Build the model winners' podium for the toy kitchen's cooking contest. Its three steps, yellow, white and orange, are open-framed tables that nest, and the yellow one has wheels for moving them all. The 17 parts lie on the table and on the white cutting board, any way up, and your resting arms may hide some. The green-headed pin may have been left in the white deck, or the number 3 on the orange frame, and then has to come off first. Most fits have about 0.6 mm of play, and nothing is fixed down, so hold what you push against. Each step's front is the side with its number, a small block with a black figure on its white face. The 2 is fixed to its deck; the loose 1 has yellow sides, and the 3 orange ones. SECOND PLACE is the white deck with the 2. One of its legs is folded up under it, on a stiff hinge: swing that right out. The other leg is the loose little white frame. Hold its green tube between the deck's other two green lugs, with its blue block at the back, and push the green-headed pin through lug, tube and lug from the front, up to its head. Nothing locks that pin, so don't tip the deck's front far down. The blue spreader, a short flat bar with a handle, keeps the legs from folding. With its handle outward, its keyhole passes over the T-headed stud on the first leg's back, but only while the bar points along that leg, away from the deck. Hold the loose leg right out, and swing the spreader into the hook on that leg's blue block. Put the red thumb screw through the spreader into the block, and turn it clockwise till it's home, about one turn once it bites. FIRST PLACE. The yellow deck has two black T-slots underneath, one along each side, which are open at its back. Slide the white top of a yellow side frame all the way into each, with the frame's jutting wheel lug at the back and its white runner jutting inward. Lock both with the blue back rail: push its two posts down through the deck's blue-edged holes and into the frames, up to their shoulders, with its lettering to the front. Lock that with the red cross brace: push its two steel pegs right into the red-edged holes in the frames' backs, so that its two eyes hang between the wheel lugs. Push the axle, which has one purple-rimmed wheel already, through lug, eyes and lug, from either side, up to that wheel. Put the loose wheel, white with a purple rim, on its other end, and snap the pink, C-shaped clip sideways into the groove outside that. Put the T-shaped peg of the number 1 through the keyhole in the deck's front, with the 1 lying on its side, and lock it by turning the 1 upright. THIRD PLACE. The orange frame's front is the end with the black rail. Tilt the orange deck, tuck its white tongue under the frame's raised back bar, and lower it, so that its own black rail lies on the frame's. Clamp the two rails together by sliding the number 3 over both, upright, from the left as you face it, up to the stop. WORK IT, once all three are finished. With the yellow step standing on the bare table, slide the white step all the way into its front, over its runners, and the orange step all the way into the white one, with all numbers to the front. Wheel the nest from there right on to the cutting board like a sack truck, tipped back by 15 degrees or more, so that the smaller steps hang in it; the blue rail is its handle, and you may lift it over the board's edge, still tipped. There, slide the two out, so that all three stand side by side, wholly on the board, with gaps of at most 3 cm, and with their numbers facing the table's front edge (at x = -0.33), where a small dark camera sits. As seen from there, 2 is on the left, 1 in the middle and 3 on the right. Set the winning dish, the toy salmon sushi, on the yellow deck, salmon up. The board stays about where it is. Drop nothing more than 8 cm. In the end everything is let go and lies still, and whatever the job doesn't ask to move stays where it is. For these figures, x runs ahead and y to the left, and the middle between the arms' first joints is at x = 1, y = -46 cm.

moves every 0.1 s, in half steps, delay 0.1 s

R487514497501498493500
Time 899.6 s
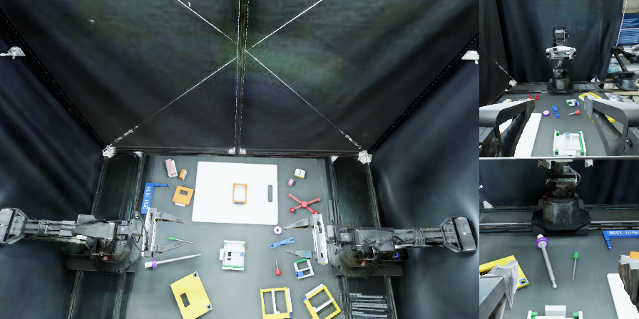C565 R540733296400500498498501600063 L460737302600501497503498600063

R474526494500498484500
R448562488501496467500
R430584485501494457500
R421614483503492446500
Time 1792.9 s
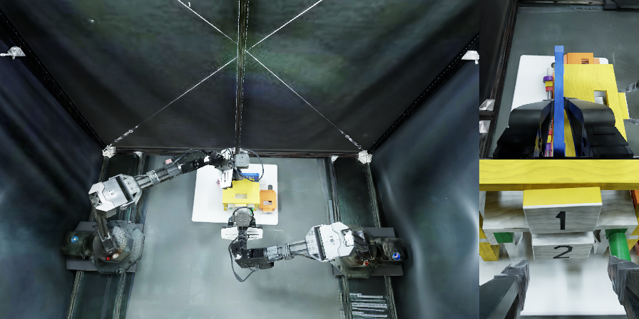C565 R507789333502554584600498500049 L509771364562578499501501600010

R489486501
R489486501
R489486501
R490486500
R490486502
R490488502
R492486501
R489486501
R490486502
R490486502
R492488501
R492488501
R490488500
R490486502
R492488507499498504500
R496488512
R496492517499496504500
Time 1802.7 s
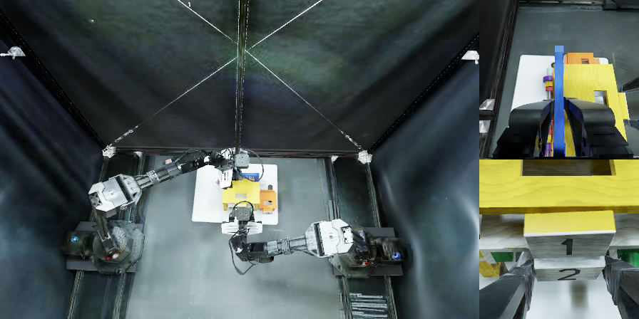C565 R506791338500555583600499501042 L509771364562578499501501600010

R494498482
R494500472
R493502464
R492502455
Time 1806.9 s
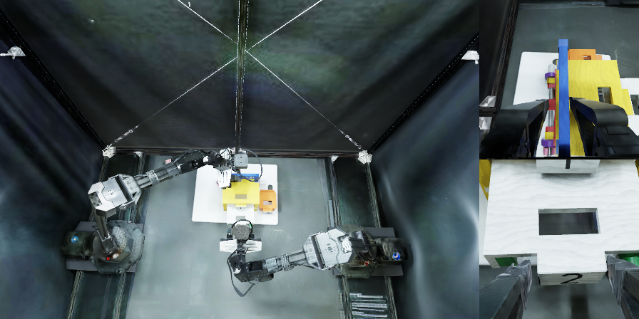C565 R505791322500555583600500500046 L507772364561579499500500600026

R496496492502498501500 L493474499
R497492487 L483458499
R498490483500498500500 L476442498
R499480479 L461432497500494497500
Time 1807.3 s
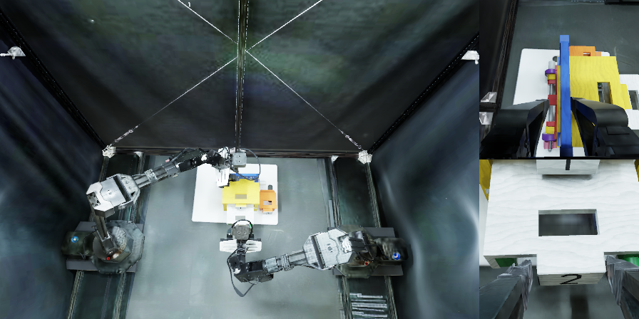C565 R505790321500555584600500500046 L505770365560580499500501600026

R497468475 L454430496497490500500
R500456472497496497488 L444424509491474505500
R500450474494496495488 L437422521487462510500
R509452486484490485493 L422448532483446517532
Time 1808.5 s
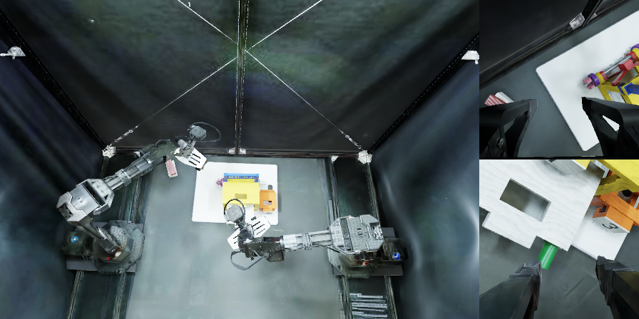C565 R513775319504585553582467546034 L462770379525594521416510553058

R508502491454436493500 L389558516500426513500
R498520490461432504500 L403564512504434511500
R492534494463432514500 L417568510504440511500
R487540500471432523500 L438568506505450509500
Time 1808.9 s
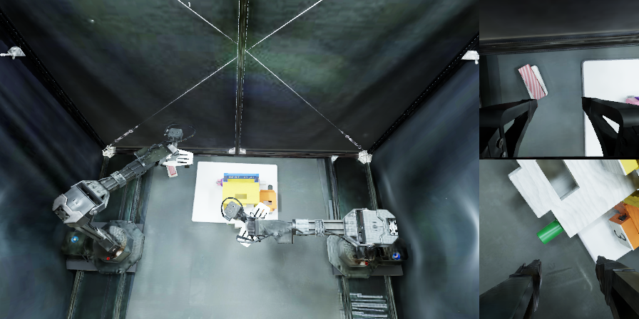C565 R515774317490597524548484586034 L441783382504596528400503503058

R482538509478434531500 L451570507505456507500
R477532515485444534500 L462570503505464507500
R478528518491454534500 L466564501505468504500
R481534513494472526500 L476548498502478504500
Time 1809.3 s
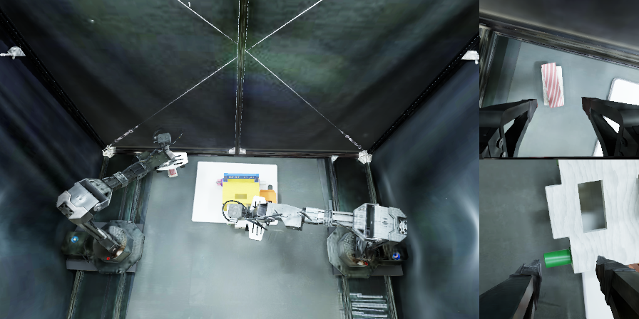C565 R512779319468594505509498600034 L432793384493595532403502475058

R485538509497486516500 L484534497502486504500
R490534497497494507500 L490520497500494503500
R492530488 L494514495
R496526489 L498510496
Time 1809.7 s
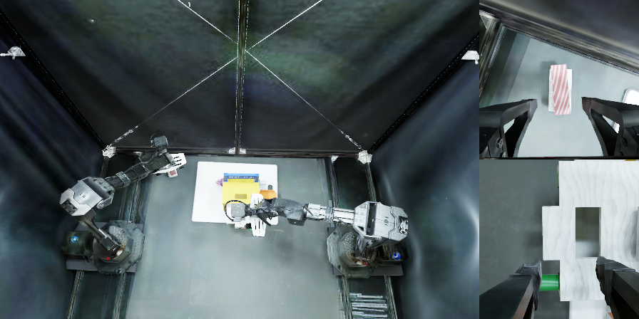C565 R510782321457590500498499600034 L430797384491594533405502467058

R499522489 L499508494
R499516494 L503504497
R496508499498500499500 L507500498499500502500
R495508496 L508500499
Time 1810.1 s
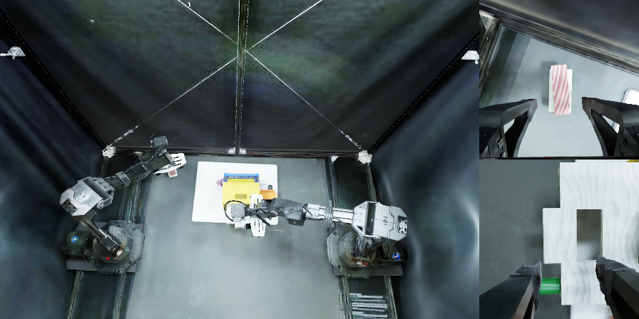C565 R509783321457590500498499600034 L429797384490594533405502467058

R494508495 L508500499
R493508497 L507500501
R493508497 L507500498
R493508497 L508500499
R493508497 L508500499
R493508497 L507500501
R493508497 L508500499
R493504497 L508500499
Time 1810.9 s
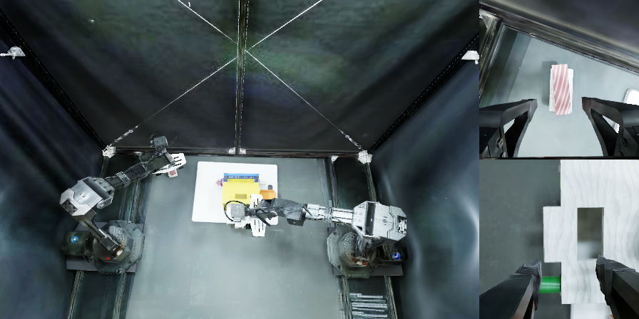C565 R510783321458591500498499600034 L429797384490594532406502467058

R495506496 L507500501
R493506497 L508500499
R494506495 L508500499
R494504495 L508500499
R493504497 L508500499
R494504498 L509498502
R494506495 L508500499
R497506495 L508500499
R494504495 L507500501
R492512491 L512504504502502501500
R490516490 L513510506
R489522491 L504524508499504502500
R489526488 L495538506
R486528486 L494540508499504502500
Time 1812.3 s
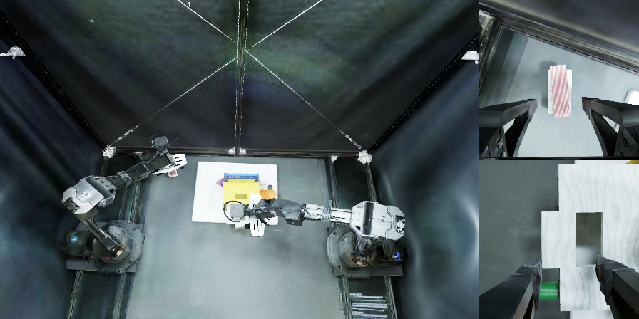C565 R509784321457590500498499600034 L430799385490594533405501468058

R487528484496500499500 L491542508
R486524486 L493536505
R482518491499500502500 L496532502
R482518491 L497528500
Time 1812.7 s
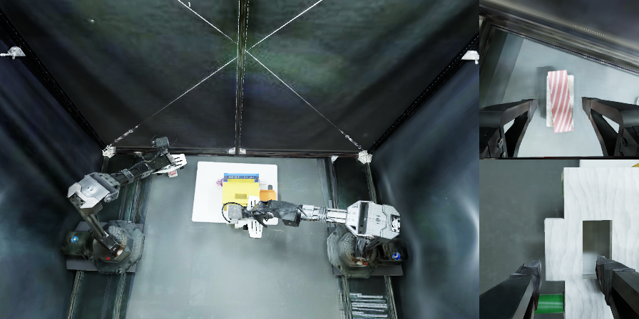C565 R507788321458591500499499600034 L429805387491594533405502470058

R483518492 L497526497
R488516490 L497520497
R489514491 L495516496
R491510492 L498510496
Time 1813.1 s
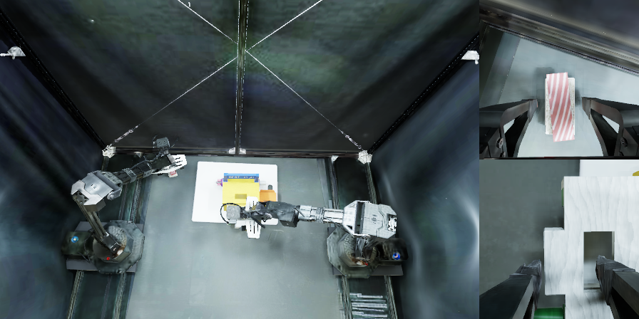C565 R506790321457590500498499600034 L429808388491594533405502470058

R492508491 L498510493
R496506492 L503502497
R501506493 L507498498500502500500
R499504494 L507500498
R502506494 L507500498
R501506493 L507500498
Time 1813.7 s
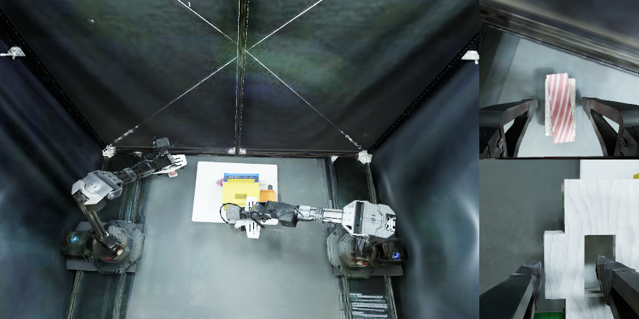C565 R505790321457590500499499600034 L429808388491594533405502470058

R501506493 L505500497
R501506493 L505500497
R502506494 L505500497
R501506496 L504500495
R501506493 L507498498
R501506493 L504500495
R501506493 L505500497
R502506494 L505500497
R501506496 L505500497
R502506494 L505500497
R501506493 L504498498
R501506493 L504500498
R501506493 L505500497
R502506494 L505500497
R507518488495502496500 L513500497
R512528479493502492500 L520500501
R512530479495500493500 L518500499500502500460
R508528481497500495500 L514502499500502500460
R505522484495500496467 L515502497500502500460
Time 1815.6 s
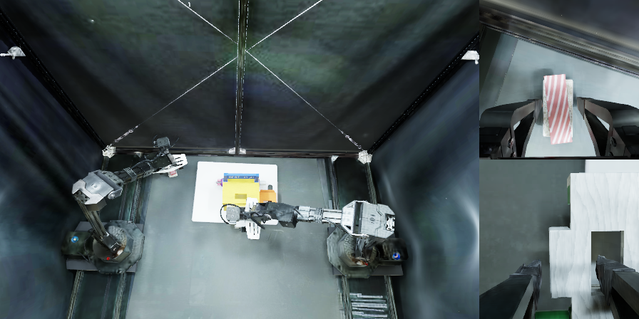C565 R506792320458591499499500600034 L429808389491594533405502470040

R506516487495500496467 L513500497499502502465
R506514487497500497477 L513502497499502502465
R506516489497500497477 L513502497500502500465
R506514489498500496477 L515500497
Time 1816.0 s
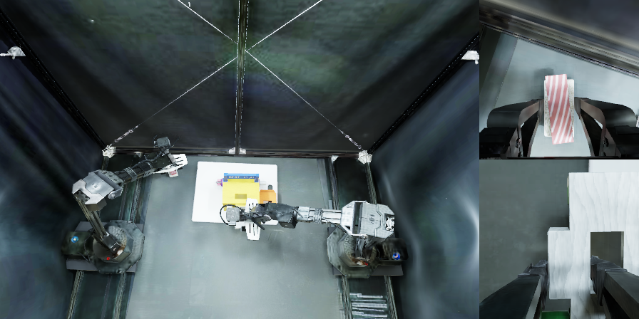C565 R506792319458591499499501600025 L429808389491594533405502470036

R504516488 L514502496
R506514489 L512502494
R506516489 L513502497
R504514488 L512502494
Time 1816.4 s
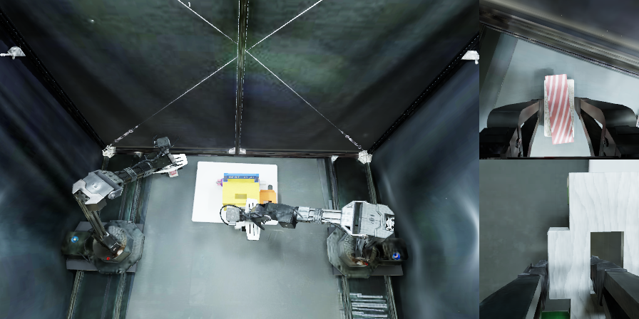C565 R506792319458591499499500600025 L429808389491594533405502470036

R506516489 L514502496
R504514488 L511502496
R506516489 L513500497
R505514491 L511502496
R505514491 L511502496
R506516489 L511502496
R501504496498500499490 L505502494
R494496501500500503490 L501500493
R496496502 L501500493
R496498502 L502502491
R496496499 L502502491
R497496497 L502502491
R496496499 L502502491
R496496499 L502502491
R496498499 L503500493
R496498499 L503500493
L502502491
L503500493
R496498499 L503500493
R497496500 L503500493
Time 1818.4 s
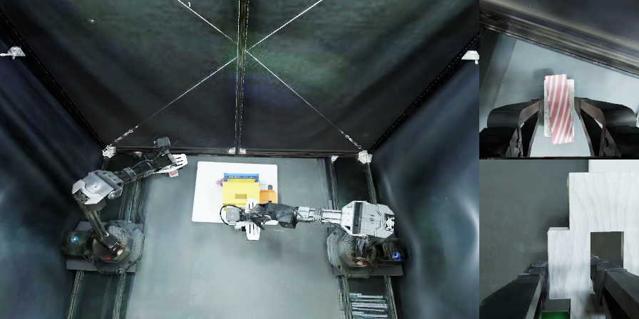C565 R506792319458591499499500600025 L430808389492594534405502470036

L503500493
L502502491
R497498497 L501500493
L501502493
L504500495
L502502494
L504500495
L502500494
L504500495
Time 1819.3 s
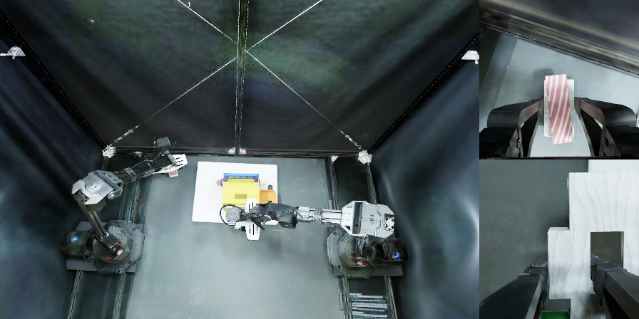C565 R505792319457591499499500600025 L429808389492594534405502470036

L502502494
L502502494
L502502494
L504500495
L504502495
L504500495
R498496496 L505500497
R496492492 L510500498
R502496481497502497490 L510502498
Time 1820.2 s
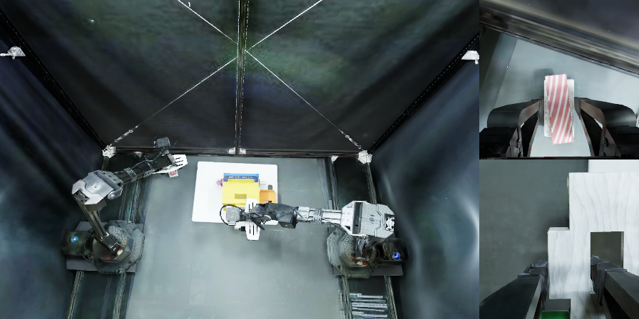C565 R505792319457591499499500600025 L429808388492594534405502470036

R508498471495502496490 L507502498
R507500459497500495490 L508500499
R502496453 L508500499
R487496456 L507502501
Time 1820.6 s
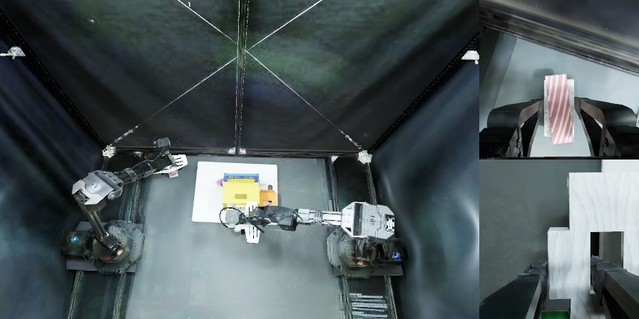C565 R506792315459591498500502600025 L429808388491594533404502471036

R472492459500500500490 L507500501
R451490468 L507500501
R440496475 L507502501
R429498486 L507502501
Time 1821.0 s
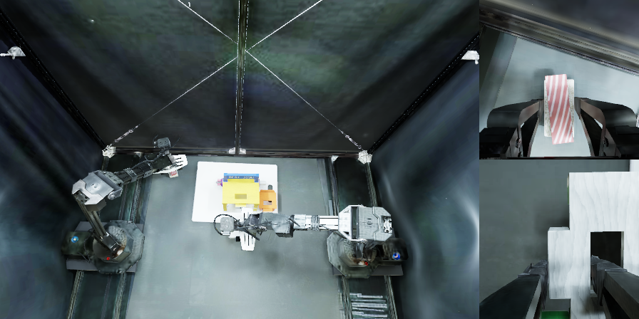C565 R500790309458591498500502600025 L429808388491594533404502471036

R419498491 L507500501
R414498495 L507500501
R413500496 L507502501
R417498510 L507500501
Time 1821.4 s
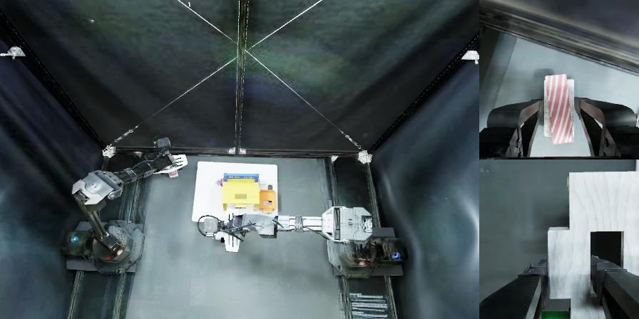C565 R485789308459591498500502600025 L429808388491594533404502471036

R424498521 L506500499
R437498536500502500490 L506500502
R450496549 L507500501
R470496566 L506492505
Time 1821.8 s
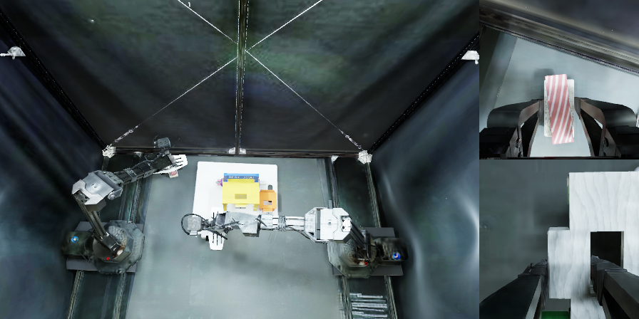C565 R473789311459591498499502600025 L429808388491594533404502471036

R482496573 L504484508501500498490
R495498576 L502472507
R500498572 L502460510
R504500568 L508444509505500497490
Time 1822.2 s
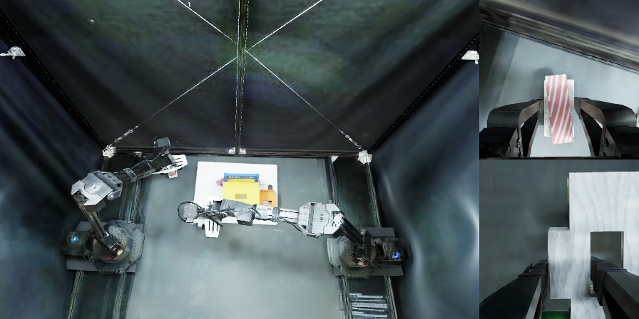C565 R470790322459591498499502600025 L429806387491594532404501471036

R507500565 L512434507505500497490
R507500555 L513432503
R507500549 L513436503
R504502537 L512450504
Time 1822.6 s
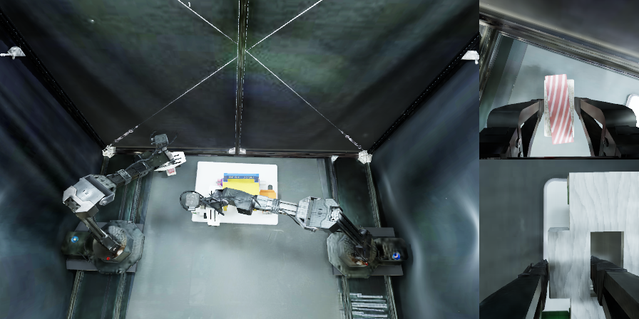C565 R471790331459591498499502600025 L429799387491594533405501470036

R503504531 L511462506
R505508525 L512474507
R511514519498502499490 L511480509
R511514514 L511486509
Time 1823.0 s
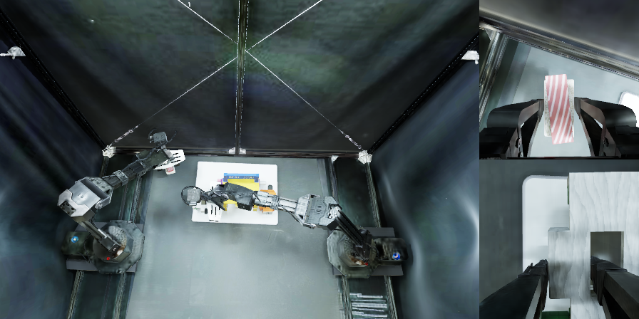C565 R471792336459591498499502600025 L429794386491594533405501470036

R512514510 L511486509
R512512507 L511488509
R512512507 L511488509
R509504505 L508492506
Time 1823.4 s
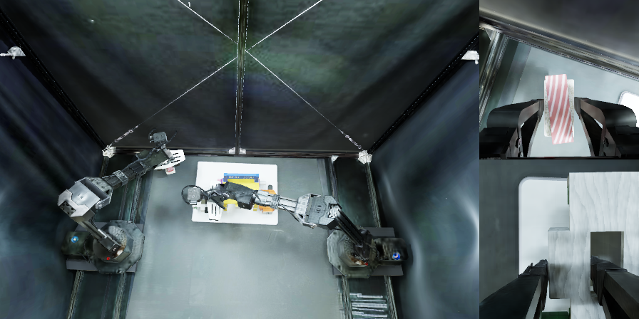C565 R471792336458591498499502600025 L429793386491594533405501470036

R506498505500502497490 L503496505501502498490
R506498505 L503496505
R506498505 L503496505
R505500504 L503494505
R506500505 L503494505
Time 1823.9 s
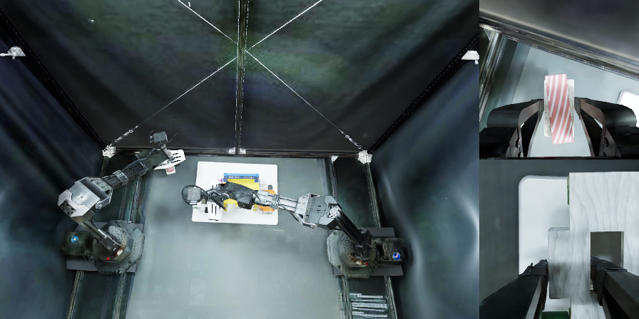C565 R471792336458591498499502600025 L429793386491594533404501471036

R506500505 L503494505
R506500505 L503496505
R503498505 L503494505
R505500504 L503496505
R505500504 L503496505
R506500505 L503496505
R503500503 L503496505
R505500504 L502496504
R503500505 L503496505
R505500504 L503494505
R505502504 L503494505
R503500505 L503496505
R505500504 L503496505
R508496509 L503496505
R512494510501504498490 L502498504
R512492510 L502496504
R514496509 L503496505
R514496509 L503496505
R512494507498502499490 L502496504
R511494506 L503494505
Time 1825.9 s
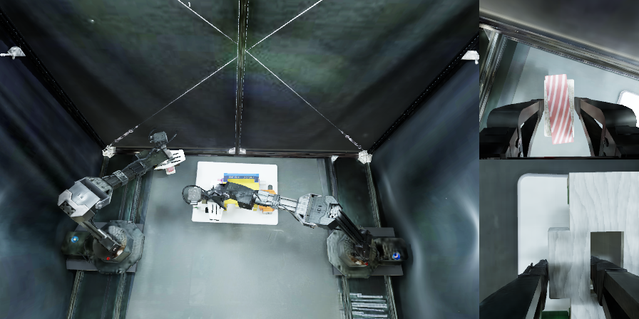C565 R472792337459591498499502600025 L429793386491594533404501471036

R511496506 L503496505
R507498503 L503496505
R506500502 L503496505
R506500502 L503496505
R506498502 L502496504
R506498502 L503496505
R507498503 L503496505
R507498503 L502496504
R507502503 L503496505
R506500502 L503496505
R506500502 L502494504
R507500501 L502496504
R506498502 L503496505
R507498503 L503494505
R506498502 L502496504
R505498504 L503496505
R506498502 L503494505
R506500502 L502496504
R506498502 L503496505
R506500502 L503496505
R506498502500502500514 L502492510503498497490
R506498502500502500508 L503490513
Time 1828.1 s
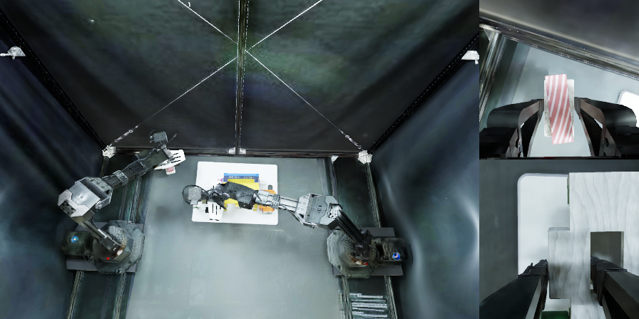C565 R472792337458591498500502600025 L429793386491594533404501471036

R502500501500500500506 L503490513
R497500500 L503492513
R497498503 L502492510
L502494510
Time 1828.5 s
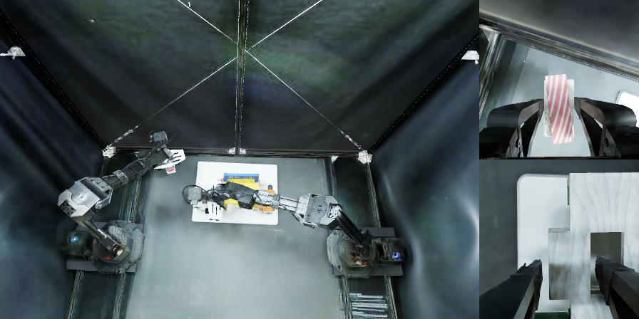C565 R472792337458591498500502600033 L430793387492594533404502471036

R500494503 L501496506
R500484500499500502500 L501496506
R509486502 L499498504
R516488505498502499500 L502498504
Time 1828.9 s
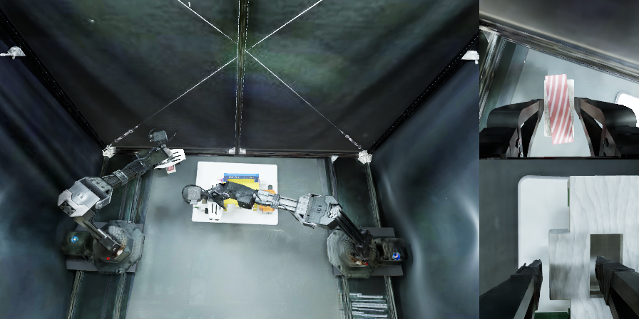C565 R471792337458591498499502600033 L430793387492594533405502470036

R517466508 L501496506
R514442509502502501500 L499496504
R522422502502502501500 L499498504
R532414495500504500500 L502498504
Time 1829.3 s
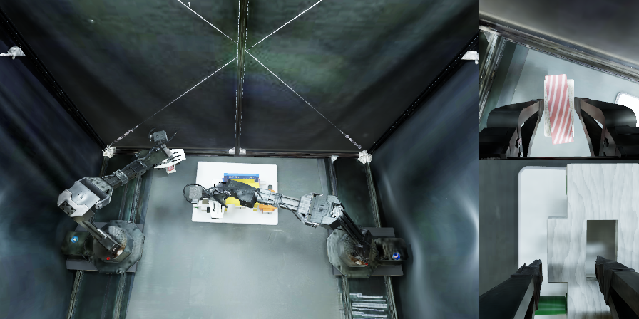C565 R474788337460592497499503600033 L429793387492594533404502470036

R554402477 L502498504
R571394463 L502496504
R593392452500504497500 L513484493502508501490
R609398444501504496500 L527472483500518500490
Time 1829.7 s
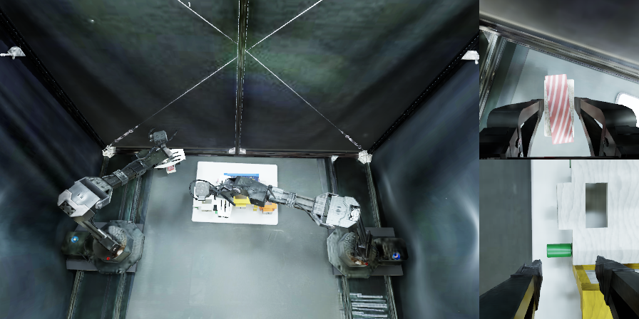C565 R481774335459591498501502600033 L429793387492594533404502470036

R623410440499504494500 L549444462499538502490
R632418439499506494500 L568424445496556502490
R638434444501506493500 L584410424496570502490
R642448445501506493500 L592404412494576501490
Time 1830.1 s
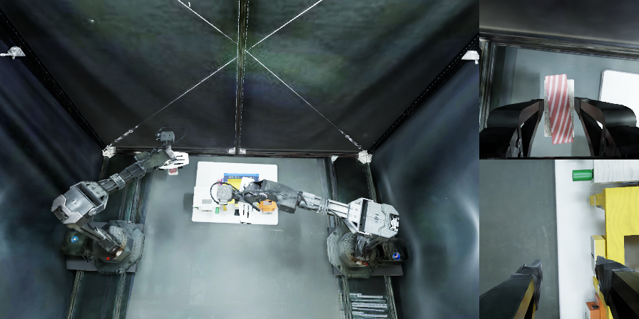C565 R503754325461592500505502600033 L437784381498595532400499496036

R648464447499506492500 L603412411494580501490
R651476447499508492500 L613422411496582499490
R653492451499508492500 L619440411496582499490
R656504454500508490500 L626452409496582499490
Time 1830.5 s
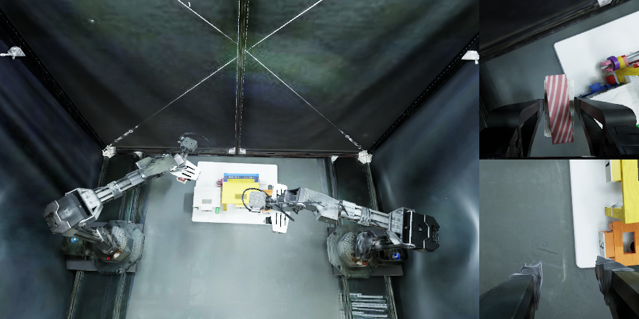C565 R525746318462593502509502600033 L452771368509596527408498539036

R655520458500508490500 L624462407497582497490
R652532461500508490500 L624468407495580496490
R632542468499508489500 L621478423497576495490
R610544476499506489500 L618490444497572495490
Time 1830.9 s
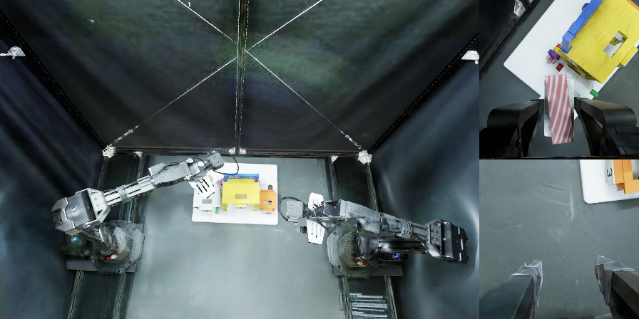C565 R554745310463593505515500599033 L475762351523596516444500583036

R569538484499504489500 L616504468499566492490
R540532492499502492500 L618514485499560492490
R518526494499502492500 L609522493500552490490
R508524496499502492500 L597526494499546489490
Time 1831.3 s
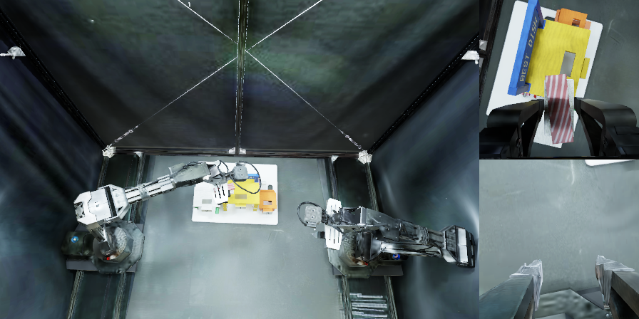C565 R566748307464593506517500599033 L495763347531595505482500598036

R503522497498500490500 L575530494499530492490
R503522500498500490500 L555532496498518493490
R503520500499500492500 L537528502497508495490
R503520500499500492500 L526526506
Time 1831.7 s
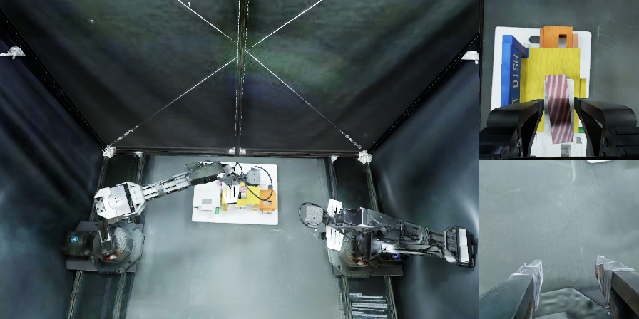C565 R567748307464593506517500599033 L506769347534594499500501600036

R502520501499500492500 L518520507
R500520500499500492500 L515512504
R500520500498500490500 L510504503
R500522500498500490500 L509500502
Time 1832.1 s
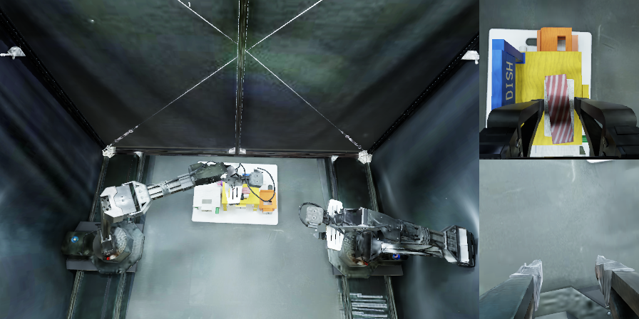C565 R567748307464593506517500599033 L508773348534594498501502600036

R499518502499500492500 L506498499
R496516502499500492500 L504496495
R496516502499500492500 L504496495
R496516502499502492500 L504496495
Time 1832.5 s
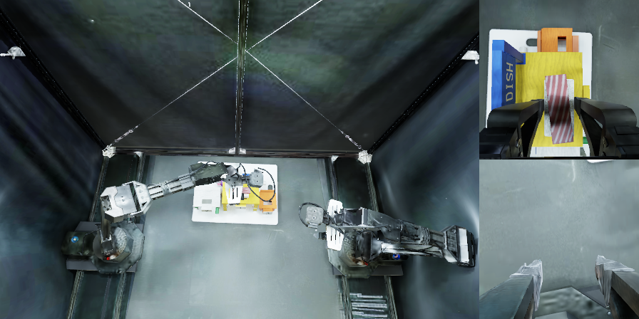C565 R567748307464593506517500599033 L508773348535594498501502600036

R496516502498502493500 L502496494
R496516502499500492500 L502496494
R496516502499500492500 L502498494
R496516502499500492500 L501496496
R497516500498500493500 L500496497
R497516500498500493500 L501496496
R496514502498500493500 L501496496
R497516503499500492500 L501496496
R497516503499502492500 L501498496
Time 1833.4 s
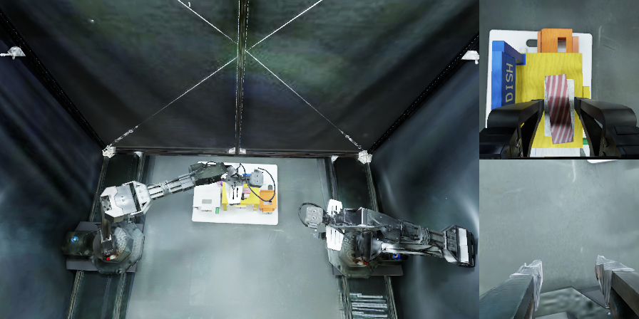C565 R567748307464593506517500599033 L508773348535594498501502600036

R497516503499502492500 L501496498
R497516500499500492500 L501494498
R496516502499500492500 L500496497
R497516500498500493500
R497516500498502493500 L498496499
R499516502499502492500 L500496500
R496516502499500492500 L501494498
R496514502498502493500 L501494498
R497516500498500493500 L500500497
R496514502499500492500 L499506494502500501490
R497516500499500492500 L499514494
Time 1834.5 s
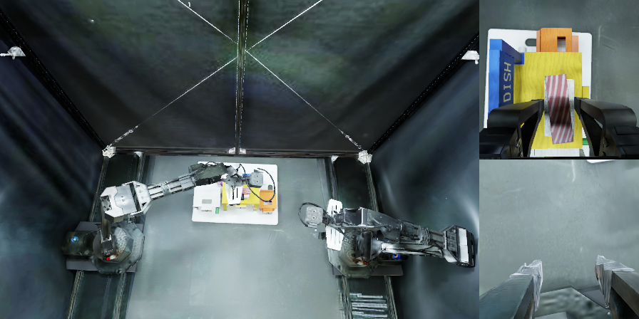C565 R567748307464593506517500599033 L508774348535594498501502600036

R497516500499500492500 L501520493499502502490
R497516500498500493500 L501520493
R496514502498502493500 L501522493
R497516503499502492500 L501520496
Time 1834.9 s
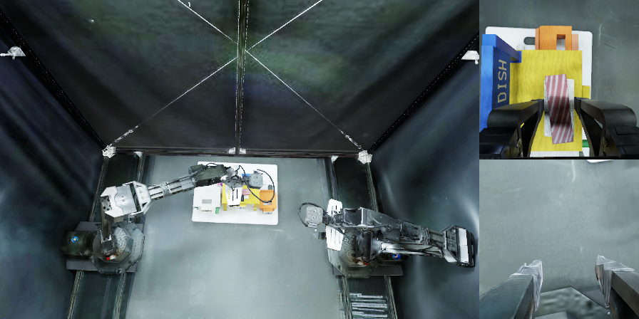C565 R567748307464593506517500599033 L508776347535594498500502600036

R496514502498500493500 L501518496
R497516500499500492500 L500516497
R497516503499502492500 L500514497
R497514503499500492500 L500514497
